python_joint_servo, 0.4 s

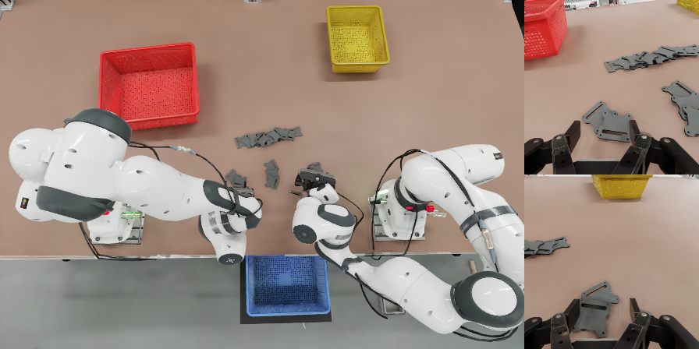R joints 10 -72 118 -151 44 131 92, 96 -235 29, 73 -25 -64, -27 -96 8, 66. L joints -105 30 -1 -130 61 118 -153, 58 76 30, 80 2 -60, -3 -100 -8, 66. Camera -249 -21 1128, 30 0 -95, -1 -100 0
right.servo_j([0.182, -1.263, 2.059, -2.644, 0.776, 2.294, 1.607])
right.gripper.move(0.066)
left.servo_j([-1.837, 0.532, -0.019, -2.265, 1.069, 2.060, -2.672])
left.gripper.move(0.066)

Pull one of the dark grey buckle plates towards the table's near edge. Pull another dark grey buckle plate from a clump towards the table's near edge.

right.servo_j([0.169, -1.346, 2.090, -2.602, 0.754, 2.295, 1.665])
left.servo_j([-1.876, 0.549, 0.023, -2.253, 1.105, 2.068, -2.700])
left.gripper.move(0.067)
